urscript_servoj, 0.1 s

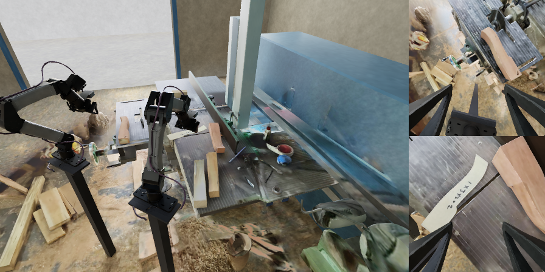R joints 14 117 82 -28 6 10, 476 -182 83, 48 2 -88, 6 -100 1, 82. L joints 0 48 50 -61 -6 -11, 210 311 207, 51 12 -85, 23 -97 1, 85. Camera -468 -782 832, 72 38 -58, 47 -88 0
servoj([0.2526, 2.0363, 1.4384, -0.4859, 0.0979, 0.1736]) # right
rq_move(23) # right
servoj([0.0040, 0.8460, 0.8782, -1.0689, -0.1130, -0.1979]) # left
rq_move(13) # left

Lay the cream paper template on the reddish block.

servoj([0.4310, 2.1258, 1.6298, -0.6637, 0.3644, 0.6838]) # right
rq_move(9) # right
rq_move(11) # left
